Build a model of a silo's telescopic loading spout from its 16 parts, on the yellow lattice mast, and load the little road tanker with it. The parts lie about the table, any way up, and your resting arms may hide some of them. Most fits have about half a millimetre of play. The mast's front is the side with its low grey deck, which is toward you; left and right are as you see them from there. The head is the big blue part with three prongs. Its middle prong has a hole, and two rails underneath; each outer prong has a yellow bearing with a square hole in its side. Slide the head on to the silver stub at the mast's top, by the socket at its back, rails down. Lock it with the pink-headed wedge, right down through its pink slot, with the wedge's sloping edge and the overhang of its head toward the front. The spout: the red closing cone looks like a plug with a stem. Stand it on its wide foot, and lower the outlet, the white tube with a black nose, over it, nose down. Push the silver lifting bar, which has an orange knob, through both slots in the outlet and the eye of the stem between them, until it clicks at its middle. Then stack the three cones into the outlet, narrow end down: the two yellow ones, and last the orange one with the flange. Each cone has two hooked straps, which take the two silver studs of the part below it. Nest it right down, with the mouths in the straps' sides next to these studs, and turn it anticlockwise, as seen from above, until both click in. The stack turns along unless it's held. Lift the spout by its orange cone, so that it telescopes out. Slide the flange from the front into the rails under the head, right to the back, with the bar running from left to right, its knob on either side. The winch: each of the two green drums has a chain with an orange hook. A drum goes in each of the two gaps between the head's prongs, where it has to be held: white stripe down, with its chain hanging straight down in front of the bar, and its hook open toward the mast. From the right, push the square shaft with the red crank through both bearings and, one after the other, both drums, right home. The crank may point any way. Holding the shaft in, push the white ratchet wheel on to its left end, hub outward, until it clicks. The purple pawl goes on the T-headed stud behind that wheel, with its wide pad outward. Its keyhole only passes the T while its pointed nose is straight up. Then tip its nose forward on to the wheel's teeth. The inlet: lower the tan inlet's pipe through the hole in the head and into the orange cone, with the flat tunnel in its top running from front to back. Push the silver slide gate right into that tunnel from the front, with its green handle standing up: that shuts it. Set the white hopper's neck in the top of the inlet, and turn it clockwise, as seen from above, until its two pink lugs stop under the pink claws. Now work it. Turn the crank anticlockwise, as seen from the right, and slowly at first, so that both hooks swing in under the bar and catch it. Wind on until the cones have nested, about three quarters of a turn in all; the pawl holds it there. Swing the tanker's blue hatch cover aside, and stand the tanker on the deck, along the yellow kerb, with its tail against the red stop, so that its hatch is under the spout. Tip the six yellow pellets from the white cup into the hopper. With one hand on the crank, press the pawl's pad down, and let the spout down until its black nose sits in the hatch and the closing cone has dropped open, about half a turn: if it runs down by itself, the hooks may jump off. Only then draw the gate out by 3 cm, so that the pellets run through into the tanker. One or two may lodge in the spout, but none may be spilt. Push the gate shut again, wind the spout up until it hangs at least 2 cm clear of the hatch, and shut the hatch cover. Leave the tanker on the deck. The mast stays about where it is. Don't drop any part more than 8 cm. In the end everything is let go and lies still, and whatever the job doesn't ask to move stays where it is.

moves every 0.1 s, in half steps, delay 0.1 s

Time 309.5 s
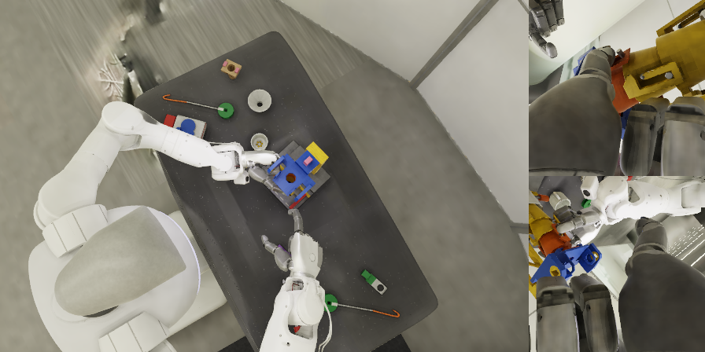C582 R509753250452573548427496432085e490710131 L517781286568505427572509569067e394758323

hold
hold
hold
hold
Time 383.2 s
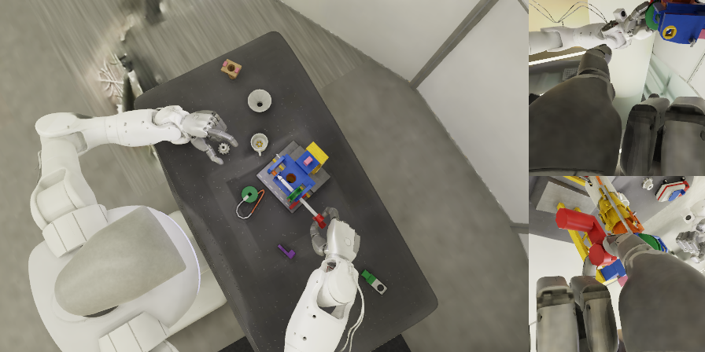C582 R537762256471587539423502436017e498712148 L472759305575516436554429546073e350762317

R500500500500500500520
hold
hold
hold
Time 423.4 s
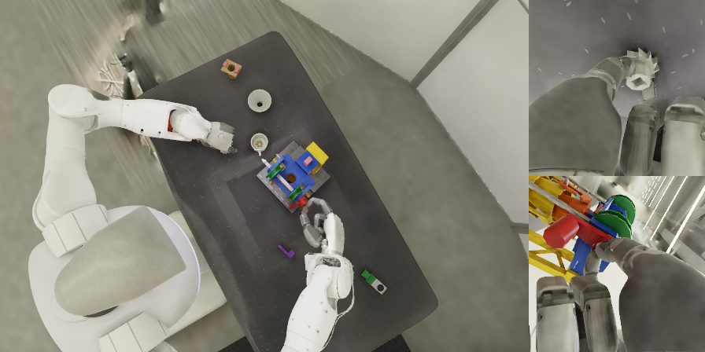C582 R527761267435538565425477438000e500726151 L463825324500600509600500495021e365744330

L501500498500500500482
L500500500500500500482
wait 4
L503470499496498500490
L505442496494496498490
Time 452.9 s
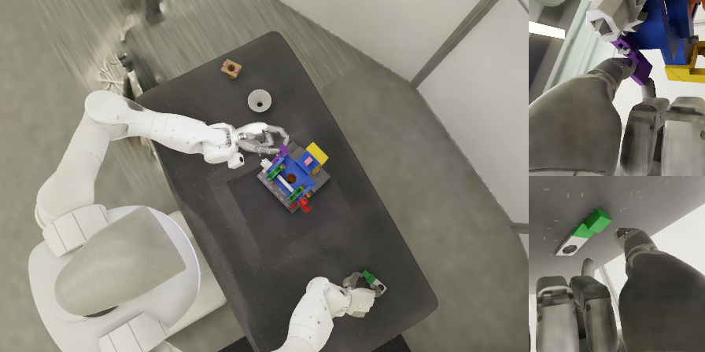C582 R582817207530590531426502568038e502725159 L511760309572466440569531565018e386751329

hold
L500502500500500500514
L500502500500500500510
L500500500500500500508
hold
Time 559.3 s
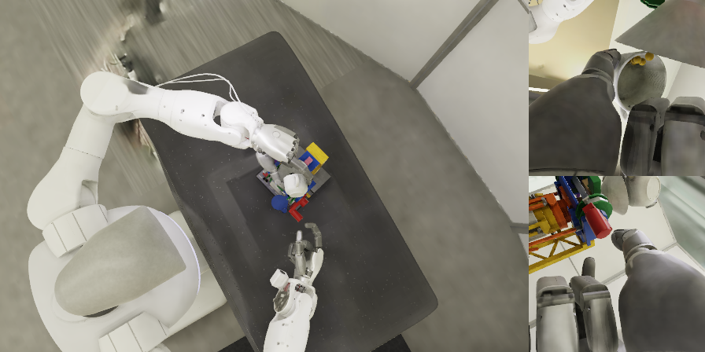C582 R526769249465465587448430451034e493734134 L519736279544551426586451517053e402720330

L501500506481498500490
L498498506481500500490
L498498506482500498490
L501500506484500499490
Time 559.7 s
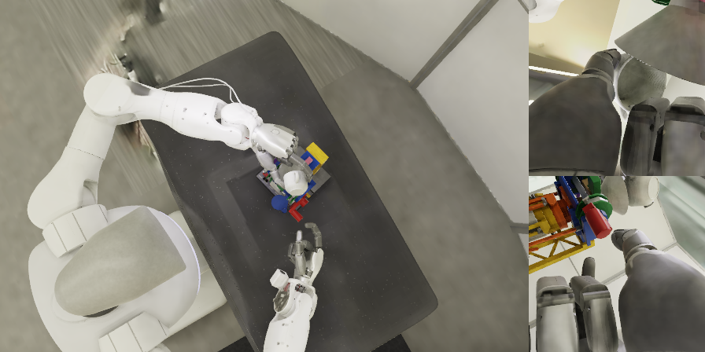C582 R526769249465465587448430451034e493734134 L519736281544540420585454524053e402724331

L501500503486500500490
L499500502491500499490e498522499
Le497516501
hold
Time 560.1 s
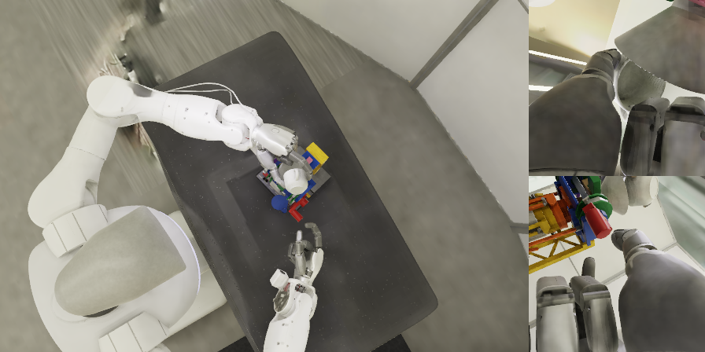C582 R526769249465465587448430451034e493734134 L519736281544533417585455528053e402727330

hold
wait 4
L500500493528500501490
L501502487556500503490
L501494487564500501490
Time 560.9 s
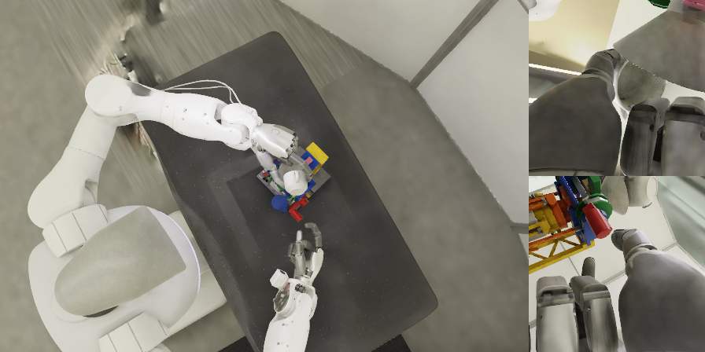C582 R526769249465465587448430451034e493734134 L519737280544545422586453521053e402724330

L501494487564500501490
L500488486564502501490
L500482486563502503490
L500482488564500501490
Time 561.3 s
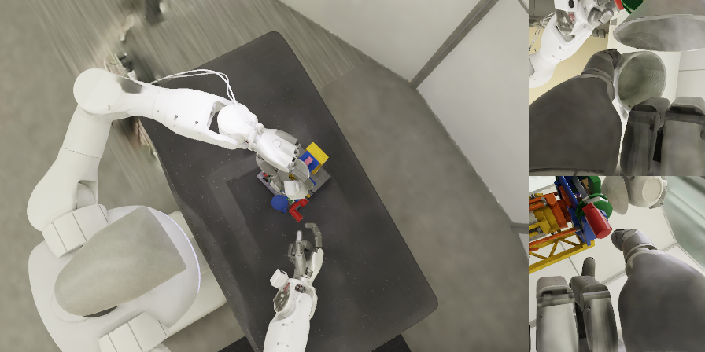C582 R526769249465465587448430451034e493734134 L519735277543576452586450497053e403711329

L500484488564500501490
L497478493563500503490
L496474500563500503490
L489472510564500501490
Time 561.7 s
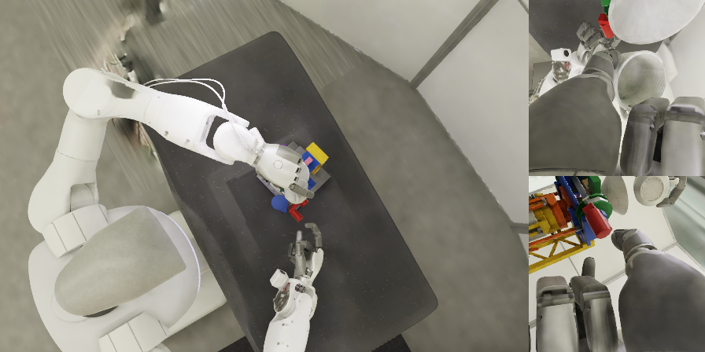C582 R526769249465465587448430451034e493734134 L519731276541591492587458474053e405698324

L485474516565498502490
L469478544561498501490
L456480567557500501490
L450492589549500501490
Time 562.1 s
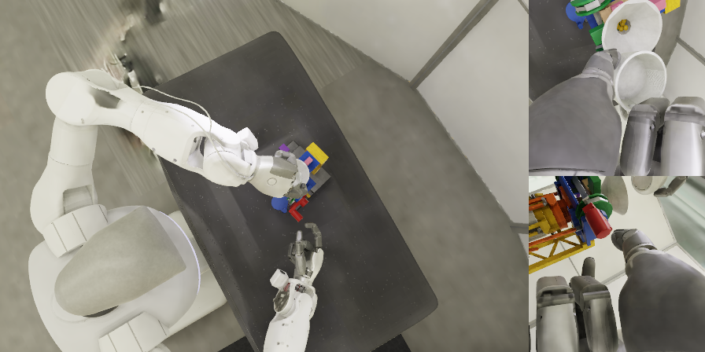C582 R526769249465465587448430451034e493734134 L513727283540585534588475459053e402686319

L448502595544500502490
L451520597532498502490
L454532597523500501490
L459544593517500499490
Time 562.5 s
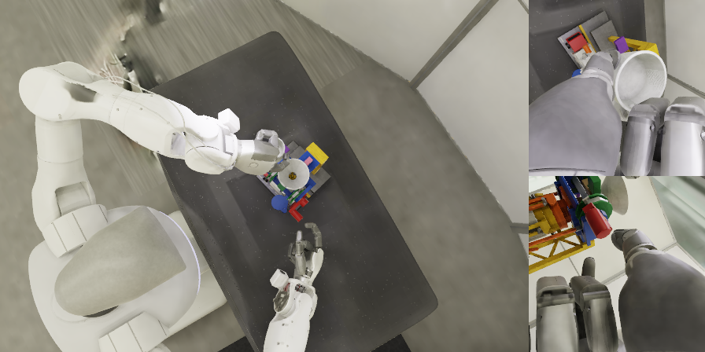C582 R526769249465465587448430451034e493734134 L503730303539572557588489454053e391684321

L462550588516500498490
L470566571512500500490
L479580555507500500490
L488598537
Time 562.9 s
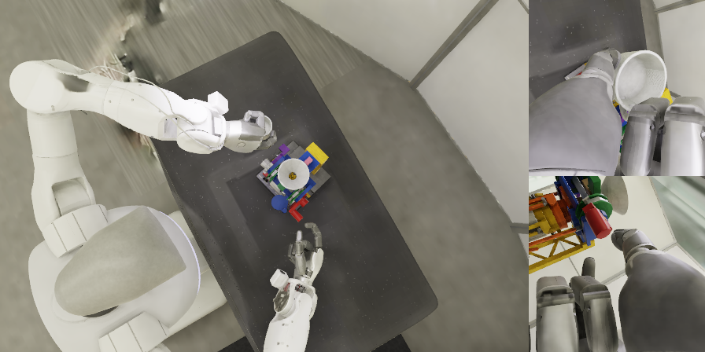C582 R526769249465465587448430451034e493734134 L496742320539566565588494453053e383690326

L494608527e518510505
L496614521e532504499
L499610521
L497614519
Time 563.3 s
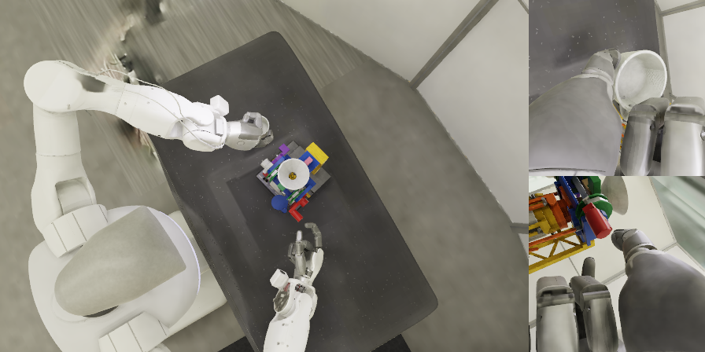C582 R526769249465465587448430451034e493734134 L495765326539565565588494453053e386694327

L497614515
L499616509e566516490
L500618504e577516483
L503614499
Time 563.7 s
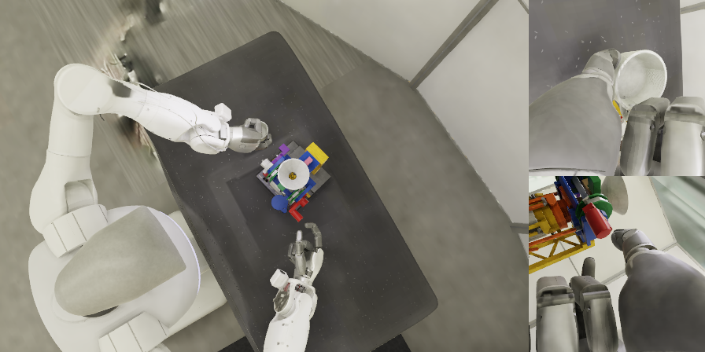C582 R526769249465465587448430451034e493734134 L494789329539565565588494453053e396700328

L500618496
L500618496
L502618494e566564479
L502568494e545534482
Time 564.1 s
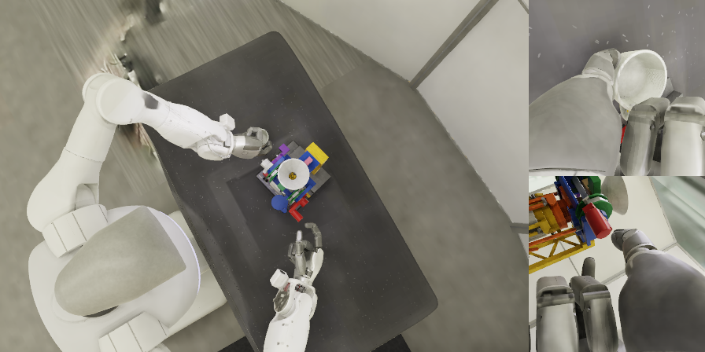C582 R526769249465465587448430451034e493734134 L495813330539565565588494453053e409711326

L500518493
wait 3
L500502500
L500506500
L500508500
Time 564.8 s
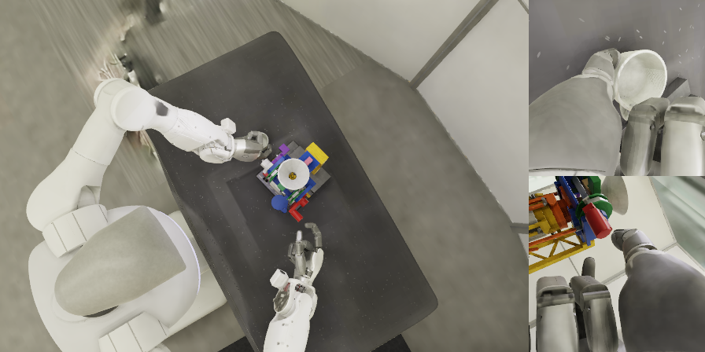C582 R526769249465465587448430451034e493734134 L495819329539565565588494453053e414715324

L500506500
L500506500e513496492
L501508498e515498491
L501506498
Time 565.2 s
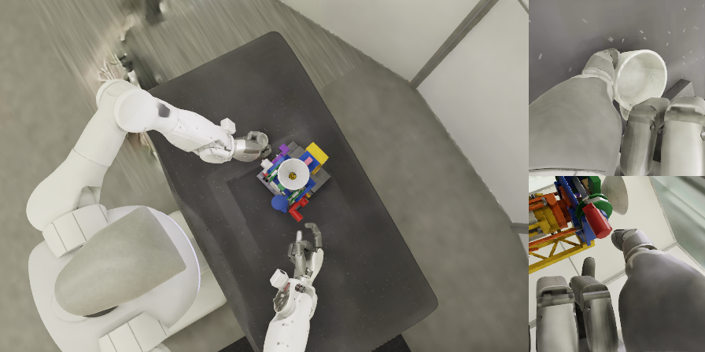C582 R526769249465465587448430451034e493734134 L494821329539565565588494453053e415715324

L498504499
L500500500
hold
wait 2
L500500500500500500528
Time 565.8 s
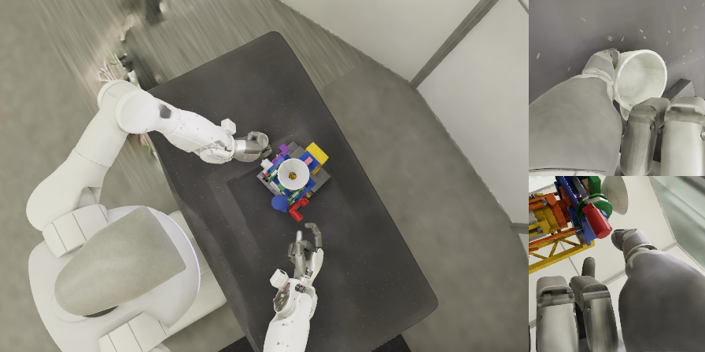C582 R526769249465465587448430451034e493734134 L495821329539565565588494453053e416715323

L500500500500500500528
L500500500500500500524
L500500500500500500505
hold
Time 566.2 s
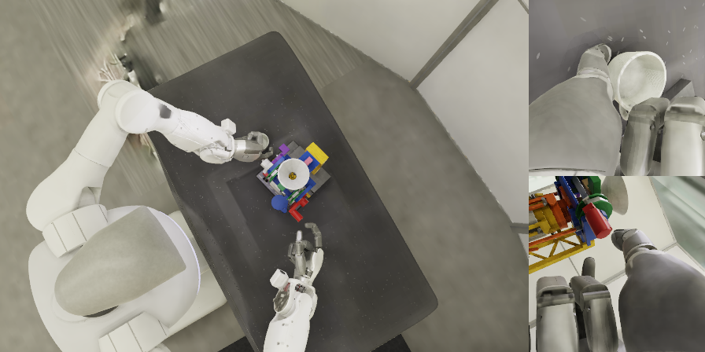C582 R526769249465465587448430451034e493734134 L495821329539565565588494453075e415715323

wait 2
L489482481
L477464461
L480448473500494500500
L484442487502490501500
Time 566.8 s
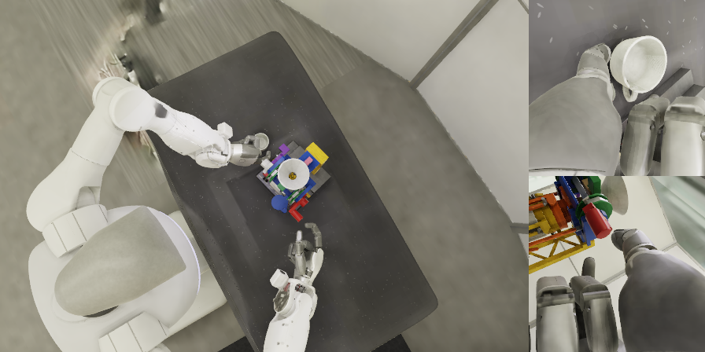C582 R526769249465465587448430451034e493734134 L492816324539565565588494453075e413711324

L501426524501474503495
L514412559501460503495
L514404566498450503492
L511404564493446503492e471476505
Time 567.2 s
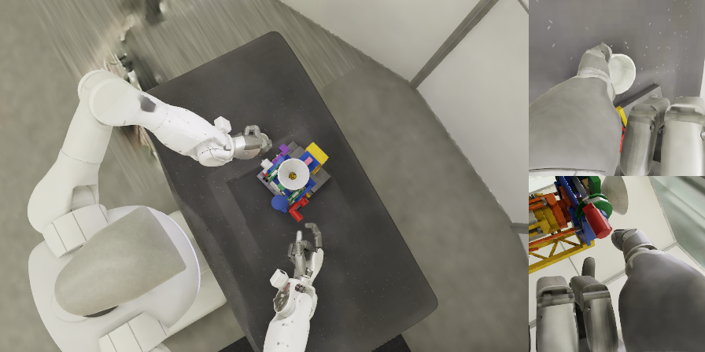C582 R526769249465465587448430451034e493734134 L492800331521566572597497475071e408702324

L508410550487444501492e475486505
L500418540480440501492
L502432518474444500492
L505444503471446498492
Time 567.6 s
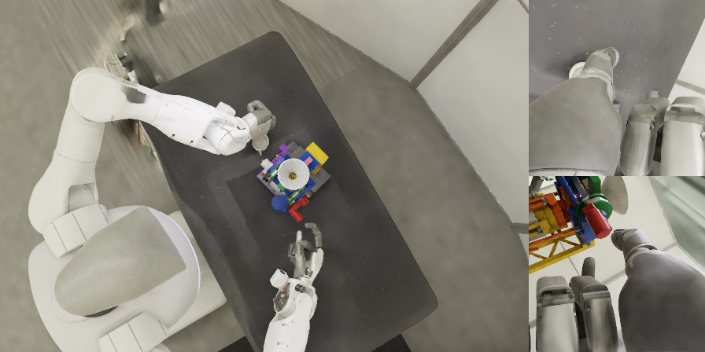C582 R526769249465465587448430451034e493734134 L493782341490575566598498518057e405698324

L510454485464450496492
L512460470458454494492
L521464456454458494492
L527466448452462493492
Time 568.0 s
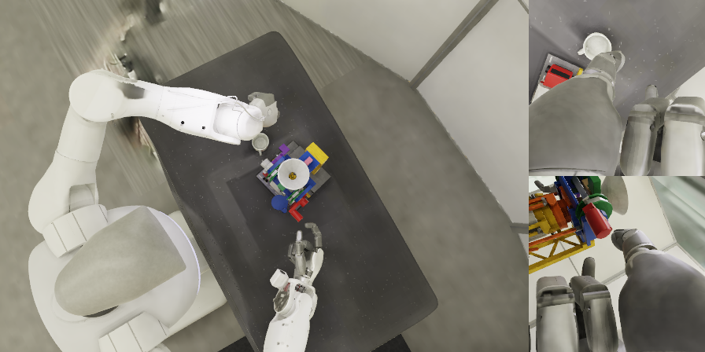C582 R526769249465465587448430451034e493734134 L495772337473590534585506552043e406698324

R493494515 L534464441449468491492e519482481
R485486531 L540460435445470489492e520474477
R483482537 L546448432447476487492
R483484537 L545446431445478486492
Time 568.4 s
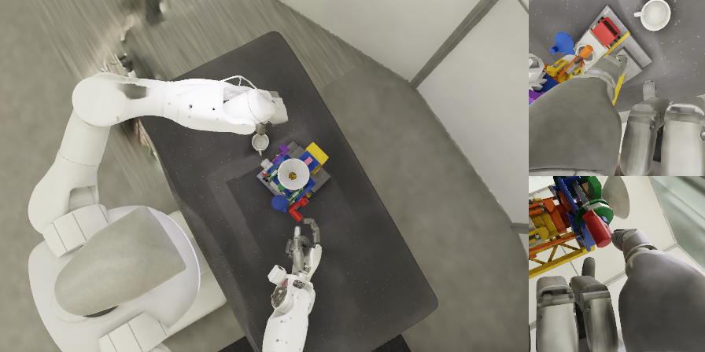C582 R524768253465465587447430451034e493734136 L503764323477597489572524566028e410696321

R489488528500500500495 L546438430443482485492
R491492521500500500495 L548430433443484482492e510484485
R496496509499500502492 L527458462467492488492e506480487
R498498503499500502492 L507486493495498497494
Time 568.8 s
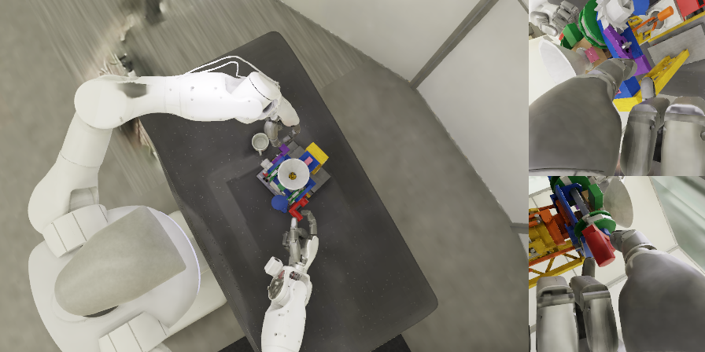C582 R522765259465465587448430451029e495734138 L512751310492586450567542561013e412695319

R500500500500500500492 L500502500500500500495
R500500500500500500492e497510498 L500500500500500500495
R500500500500500500492
R500502500500500500494
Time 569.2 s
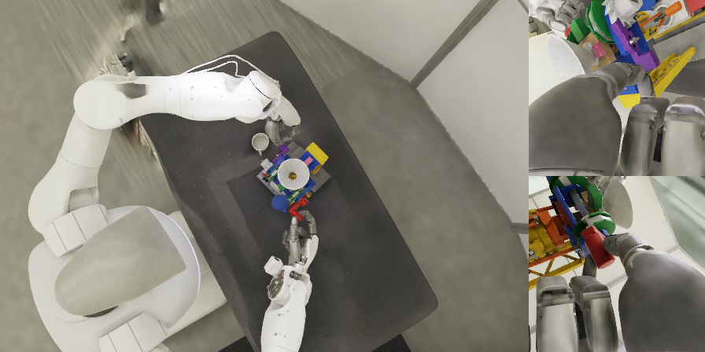C582 R522765259465465587448430451016e495735138 L513750309493586449567542561000e412694319

R500502500500500500495
R498502499500500500495
R498502499500500500495
R500502500500500500506
hold
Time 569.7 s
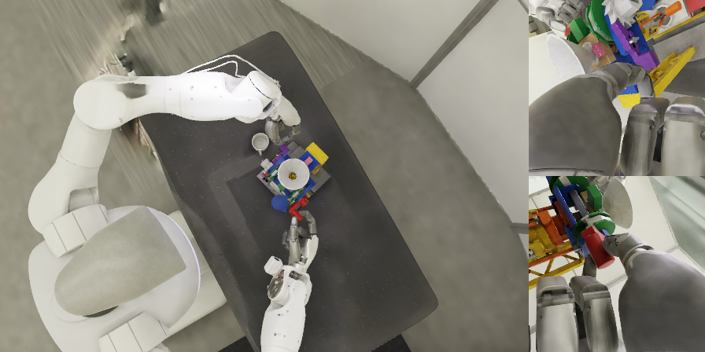C582 R522765259466465587448430451016e494735138 L513750309493586449567542561000e412694319

hold
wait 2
L499504497
L499506497
R500502500 L499506497
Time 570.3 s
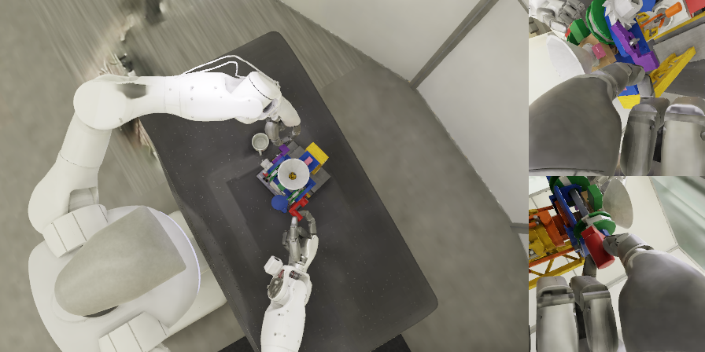C582 R522765259466465587448430451016e494735138 L513751309492586449567542561000e412694318

L499508497e504482486
R500502500 L501506498e506478483
R500504500 L502500497
L499504497
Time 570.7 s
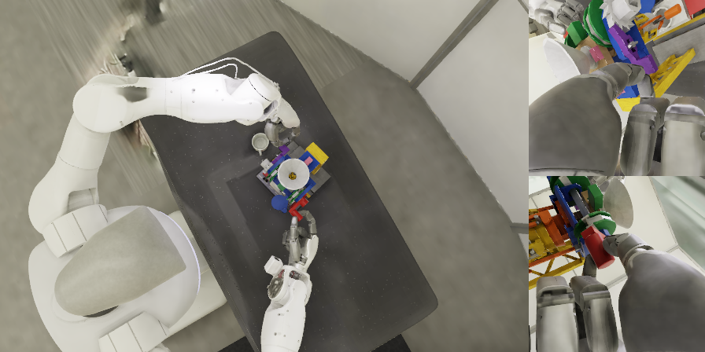C582 R522765259465465587448430451016e495735138 L512752309492586449567542561000e412691317

R502504501 L499506497
L499508497e505488489
L499506497e506484487
L500502496
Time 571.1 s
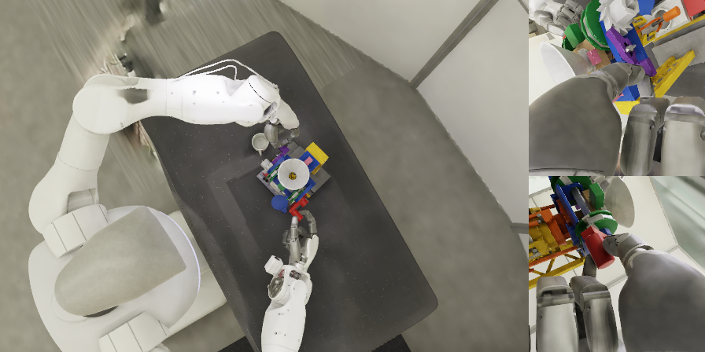C582 R522766259465465587448430451016e495736139 L512753308492586449567542561000e413690316

L500506496
L500506496
L499506497
L501506498
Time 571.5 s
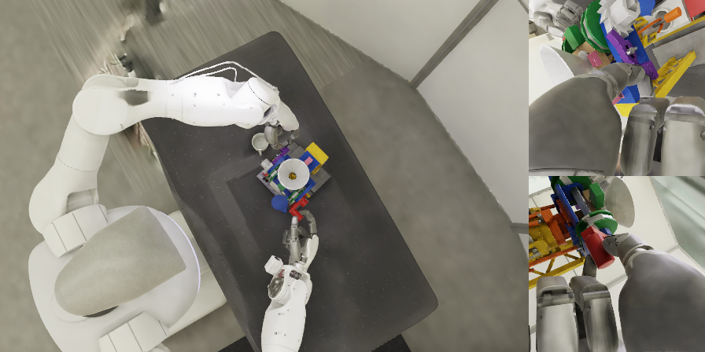C582 R522766259465465587448430451016e495736139 L512754307492586449567542561000e413689315

L502506501e507492490
L502506501e508490488
L503504499
L503506499
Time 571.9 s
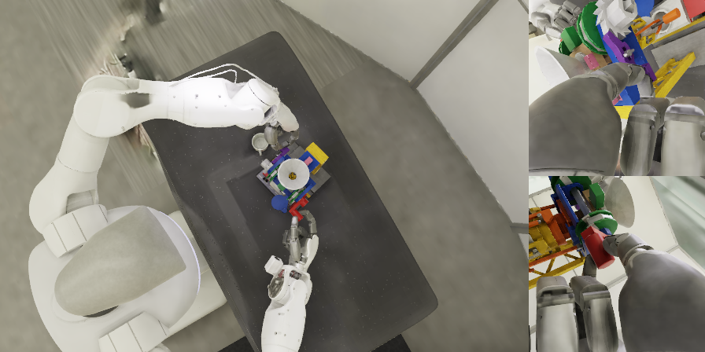C582 R522766259465465587448430451016e495736139 L512756307492586449567542561000e414688314

L503506499
L503506502
L503506502
L502506501
